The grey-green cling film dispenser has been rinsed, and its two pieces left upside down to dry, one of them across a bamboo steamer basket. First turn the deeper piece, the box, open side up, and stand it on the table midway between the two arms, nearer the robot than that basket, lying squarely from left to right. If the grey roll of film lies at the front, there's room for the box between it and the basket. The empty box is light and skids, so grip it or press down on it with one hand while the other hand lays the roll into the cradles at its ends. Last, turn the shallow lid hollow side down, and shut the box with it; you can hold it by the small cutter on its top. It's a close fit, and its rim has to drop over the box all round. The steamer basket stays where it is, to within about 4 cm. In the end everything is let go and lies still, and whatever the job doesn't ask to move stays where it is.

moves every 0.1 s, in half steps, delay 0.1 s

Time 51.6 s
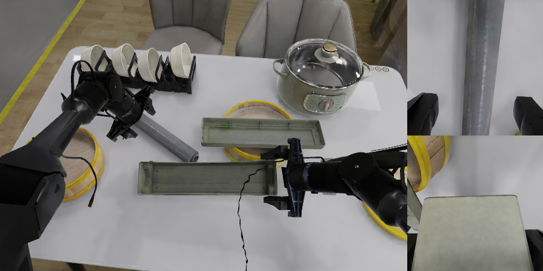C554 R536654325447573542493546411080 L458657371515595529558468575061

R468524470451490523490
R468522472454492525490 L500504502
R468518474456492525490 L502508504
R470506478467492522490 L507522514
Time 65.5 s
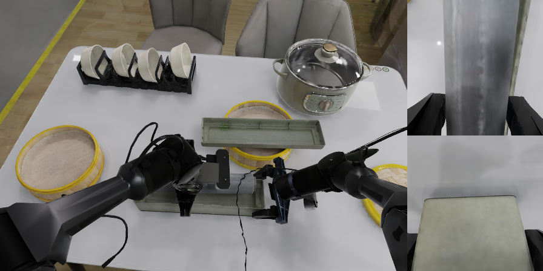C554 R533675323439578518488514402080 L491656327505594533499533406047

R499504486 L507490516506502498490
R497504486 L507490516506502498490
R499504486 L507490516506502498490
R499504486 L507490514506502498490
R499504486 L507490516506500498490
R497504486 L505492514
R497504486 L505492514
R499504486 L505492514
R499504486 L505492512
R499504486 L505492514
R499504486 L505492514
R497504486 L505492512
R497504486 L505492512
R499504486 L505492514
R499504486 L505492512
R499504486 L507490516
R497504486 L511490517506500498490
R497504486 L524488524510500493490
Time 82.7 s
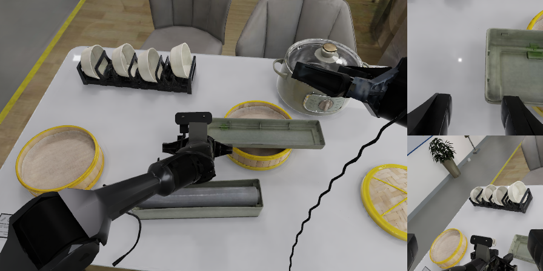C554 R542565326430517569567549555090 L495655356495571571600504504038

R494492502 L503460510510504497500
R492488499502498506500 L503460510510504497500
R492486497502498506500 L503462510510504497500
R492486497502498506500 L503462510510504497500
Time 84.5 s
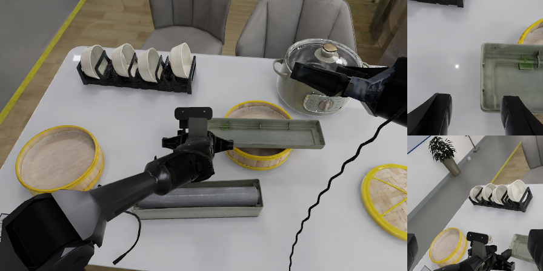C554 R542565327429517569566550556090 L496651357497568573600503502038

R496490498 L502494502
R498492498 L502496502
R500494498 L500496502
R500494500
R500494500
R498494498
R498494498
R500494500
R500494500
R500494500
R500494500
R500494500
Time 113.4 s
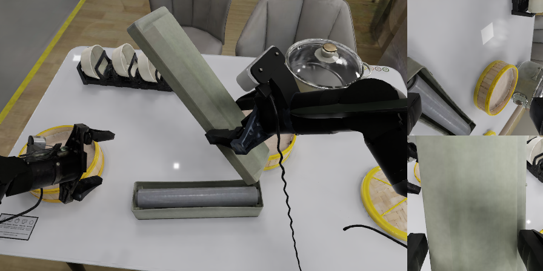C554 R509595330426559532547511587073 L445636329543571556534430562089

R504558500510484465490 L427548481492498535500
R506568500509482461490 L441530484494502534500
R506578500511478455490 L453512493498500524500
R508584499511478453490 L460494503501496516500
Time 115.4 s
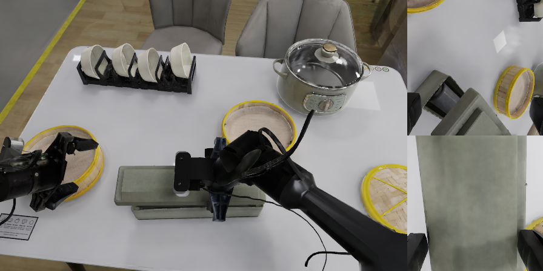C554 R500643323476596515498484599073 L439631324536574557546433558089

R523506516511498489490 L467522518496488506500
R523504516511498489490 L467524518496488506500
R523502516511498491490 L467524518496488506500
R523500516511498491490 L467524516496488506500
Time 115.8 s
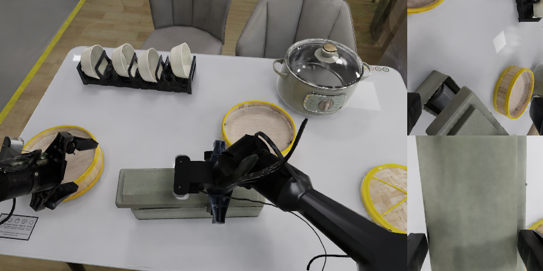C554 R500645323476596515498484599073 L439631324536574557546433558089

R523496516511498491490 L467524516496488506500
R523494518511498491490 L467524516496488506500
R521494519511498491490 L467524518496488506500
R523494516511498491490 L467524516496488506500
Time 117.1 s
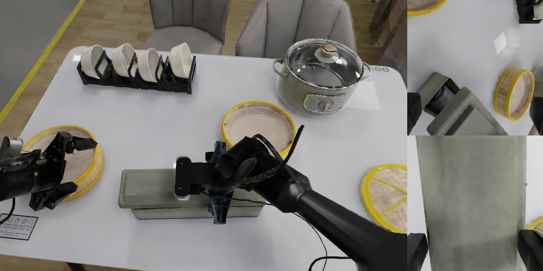C554 R501646323478596517497482598073 L438631324536574557546433558089

R517490513508498493490 L473522514496490504500
R515490511508498493490 L473522514496490504500
R515490511508498493490 L473522514496490504500
R515490513508498493490 L475522514496490504500
R517490513508498493490 L475522514496490504500
R517490513508498493490 L479518511498492504500
R515490513508498493490 L481516509498494502500
R515490513508498493490 L482516507498494502500
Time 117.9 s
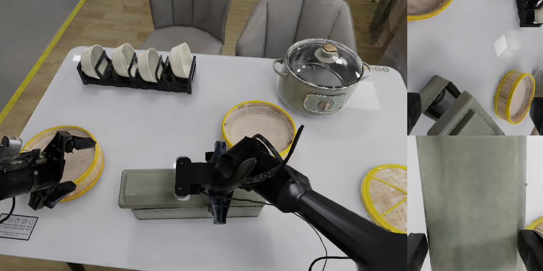C554 R501646323478596517497482598073 L437632325534574558546433559089

R515490511508498493490 L484518507496494502500
R515490511508498493490 L486518507496496502500
R517490513508498493490 L486516507496494502500
R517490513508498493490 L486516507498496502500
R517490513508498493490 L486516507
R515490511508498493490 L484516507498496502500
R515490511508498493490 L486516507496496502500
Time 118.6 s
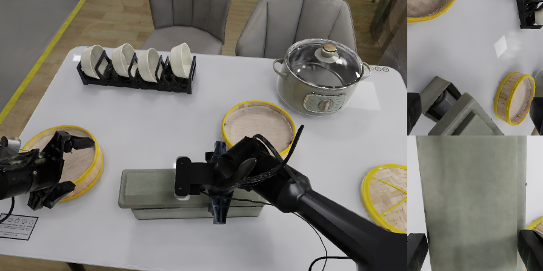C554 R501646324478596517497482598073 L436632325534574558545434559089

R513492509508498495490 L486516507496494502500
R513492509506498496490 L488516507496494502500
R513492509506498496490 L486516507498494502500
R511492509506498496490 L486514507
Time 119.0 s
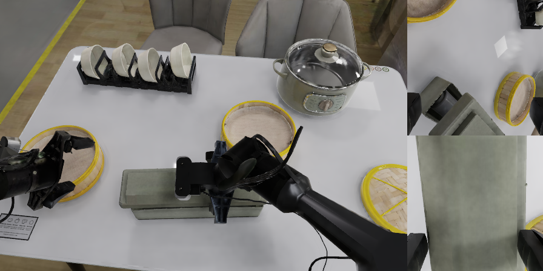C554 R501646324479596517497482598073 L436632325534575558545434560089

R511492507506498496490 L486514507
R511492507506500496490 L488514507
R511492507506500496490 L488514507
R511492509506500496490 L486514507
R513492509506500496490 L488514507
R513492509506500496490 L488514507
R508496505504498498490 L488514507
R506502502502498500490 L488514507
R508510503502496502490 L488514507
R511516507 L490514505
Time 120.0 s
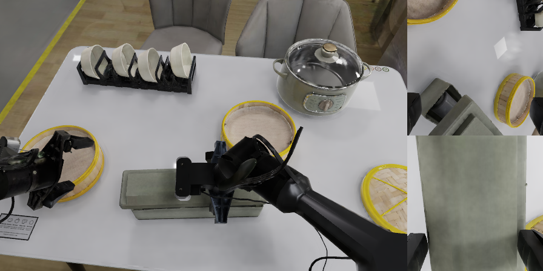C554 R501647323478596517496482598073 L436633326533575558545434560089

R517522513504496504490 L492510503
R521524517504496504490 L494506500
R521526517504496504490 L496504500
R519522515504498504490 L496504500
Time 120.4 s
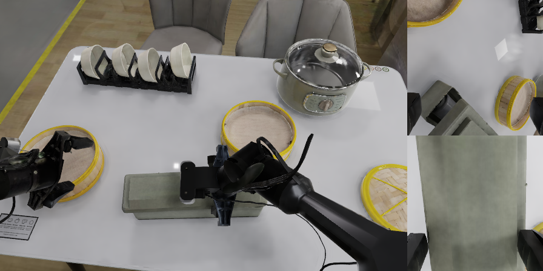C554 R503651324475596516494482598073 L435633326532575558544434561089

R515518513 L496504500
R513512511 L496504500
R513510511504498502490 L496504500
R513514511 L496504500
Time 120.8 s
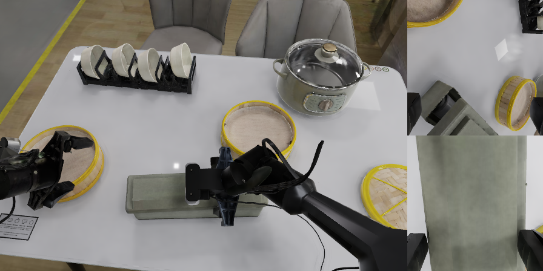C554 R504654325473595516493481598073 L435634326532575558544434561089

R515516511
R513514509
R513512507
R513508507
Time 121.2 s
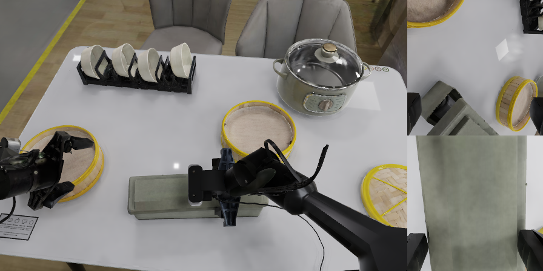C554 R504656325472595516492481598073 L435634326532575558544434561089

R511506507
R511504507
R511502507
R511502507
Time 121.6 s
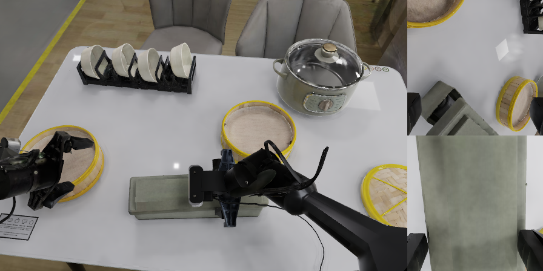C554 R505656326472595517493481598073 L435634326532575558544434561089

R508502505
R508502505
R508502505
R508502505
R508502505
R508500505
R506500506
R504500504
R504498502
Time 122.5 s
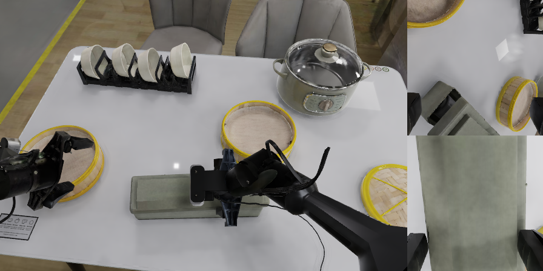C554 R505657326472595517493480598073 L435634326532575558544434561089

R504498502
R504500502
R504500502
R504498502
R502498504
R502498504
R502498504
R502498502
R502500502
R500502500500498500490
R500506500
R502510500
R502514498498502500490
R502516498
R500518498
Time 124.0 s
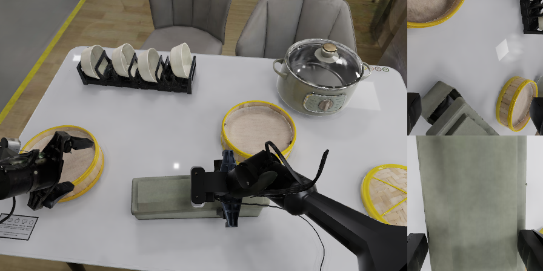C554 R506658326473595517492481598072 L435634326532575558544434561089

R500518500496504502490
R498514502
R496510504
R493502509
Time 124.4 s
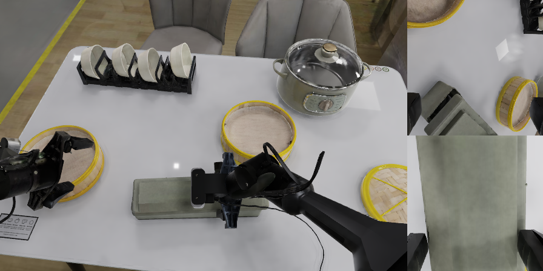C554 R506661326473595516494482598072 L435634326532575558544434561089

R487496511
R485492513
R487492511
R488494507498500500490
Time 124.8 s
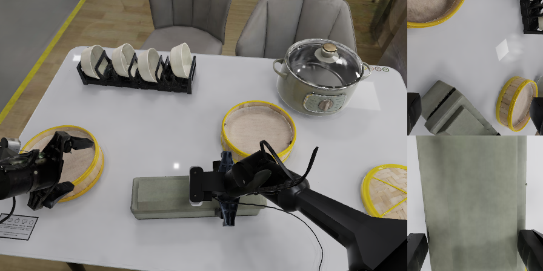C554 R505661328473595515494483598072 L435634326532575558544434561089

R490498503494500498490
R492498501490500499490
R494500498486500497490
R498504496484500495490
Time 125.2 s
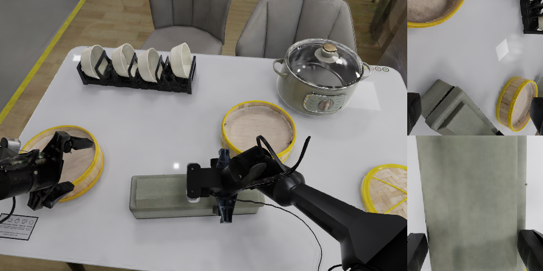C554 R503662329474596512494486599072 L435634326532575558544434561089

R502504494484498495490
R503506492488498497490
R505508492490498497490
R505512490494498496490
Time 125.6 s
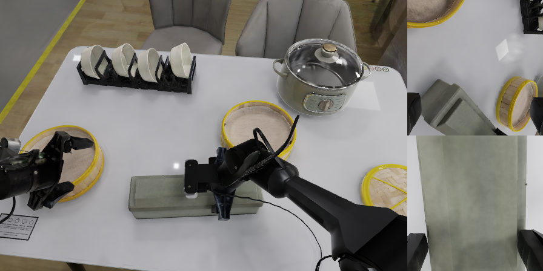C554 R503663329475596507494491599072 L435634326532575558544434561089

R505516490494498496490
R505516490494498498490
R505516490
R505516490
R505516490
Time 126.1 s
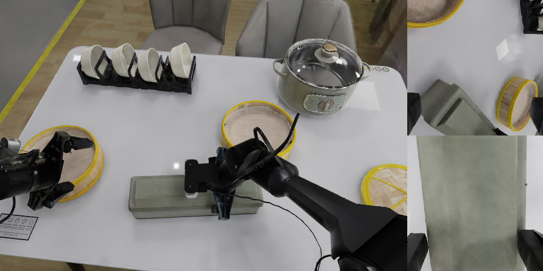C554 R503663329474596507494492599072 L435634326532575558544434561089

R505516490
R505514490
R505514492
R505512492
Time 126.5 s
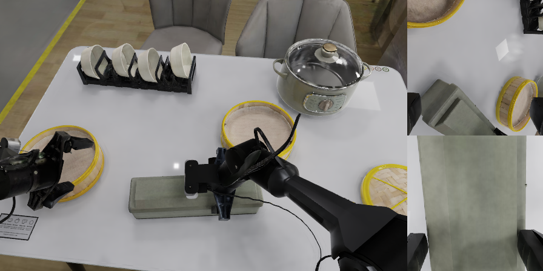C554 R503663329474596506493492599072 L435634326532575558544434561089

R505512492
R507510491
R507510491
R505510492
R505510492
R507510491
R507510491
R505510492
R507510491
R507512491496504496490
R509512491496504496490
R513514489496508496490
R515516489496510496490
R519518487496512496490
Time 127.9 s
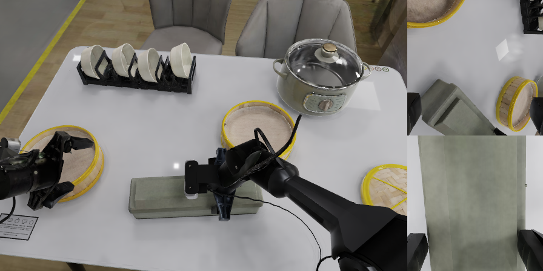C554 R503663329474596507493491599072 L435634326532575558544434561089

R523522486494516496490
R525524484492518497490
R527526482490518495490
R527526482490518495490
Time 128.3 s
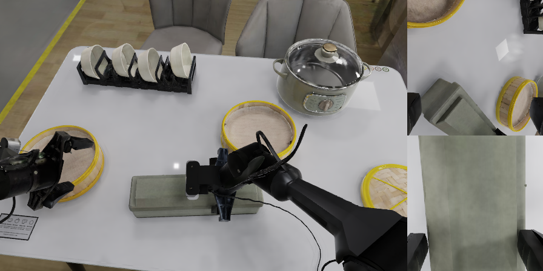C554 R503663329472596510495488599072 L435634326532575558544434561089

R527528480487516493490
R527528480487516493490
R525528480485514493490
R525528480485514493490
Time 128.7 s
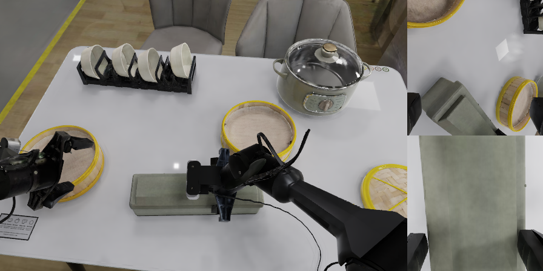C554 R503662329472595512497487599072 L435634326532575558544434561089

R525528478485514493490
R525528480485514493490
R525528480485514493490
R525528480485514493490
R525528480485514493490
R525528480485514493490
R525528480485514493490
R525528480485514493490
R525528480485512493490
R525528480485512493490
R500500500500500500490
hold
R502504498
R502502498
R502502498498502500519
R502502498498502500519
R502504498498502498515
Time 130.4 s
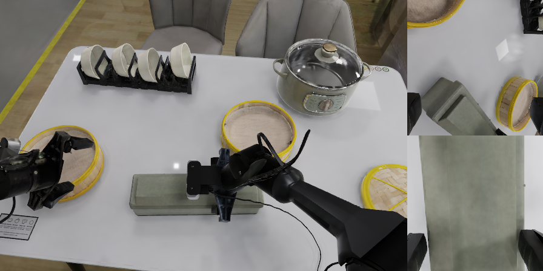C554 R504664329472596510497488599088 L435634326532575558544434561089

R500494502
R500492502
R500492502
R500494502
R500490502
R500486502
R500468500
R500450500
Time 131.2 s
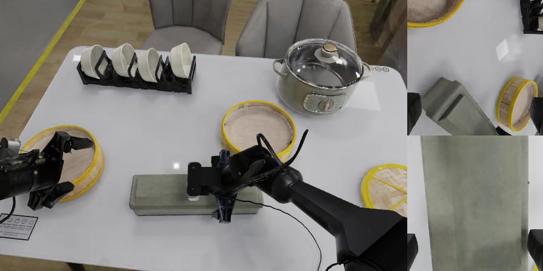C554 R504664329473596510497489599089 L435634326532575558544434561089

R506428496
R510408493
R515400491
R517400489
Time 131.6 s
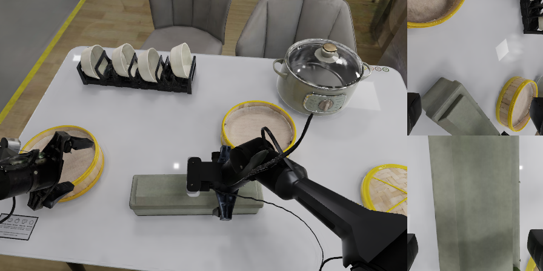C554 R504655328472596509497490599089 L435634326532575558544434561089

R515422491
R512442493
R508460495
R506470498
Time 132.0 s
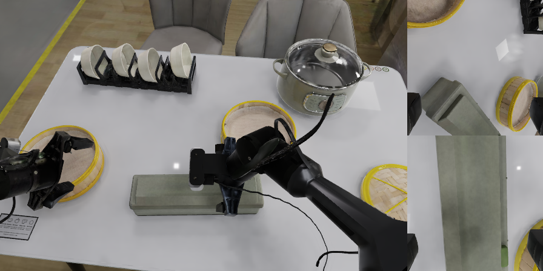C554 R506648326473596509497490599089 L435634326532575558544434561089

R504472500
R504474502
R504474502
R504472502
R504472502
R504474502
R504474502
R504474502
R504474502
R504474502
R502478500
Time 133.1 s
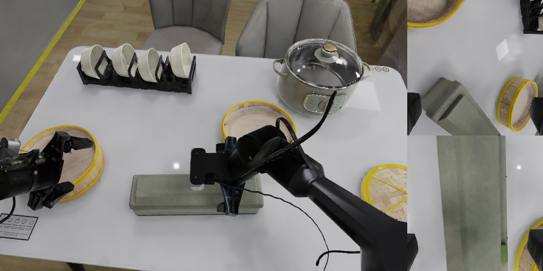C554 R506646326472596509497490599089 L435634326532575558544434561089

R502486500
R500494500
hold
hold
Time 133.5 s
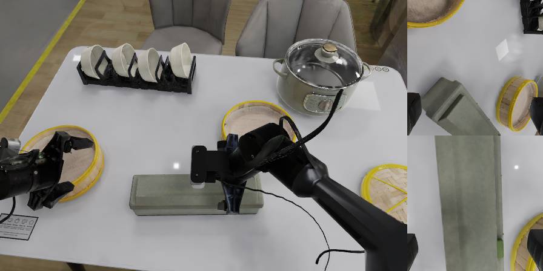C554 R507645327473596510498489599089 L435634326532575558544434561089

hold
hold
hold
hold
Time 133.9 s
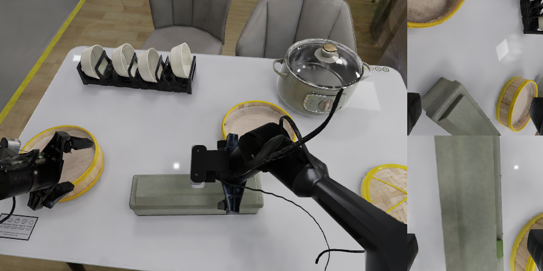C554 R506645327473596510498489599089 L435634326532575558544434561089

hold
hold
hold
hold
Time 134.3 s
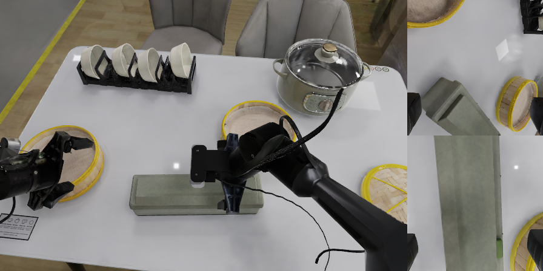C554 R506645327473596510498489599089 L435634326532575558544434561089

hold
hold
hold
hold
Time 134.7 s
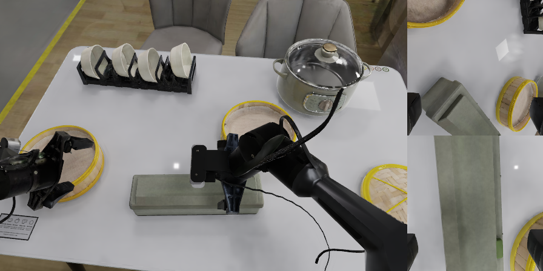C554 R506645327473596510498489599089 L435634326532575558544434561089

done
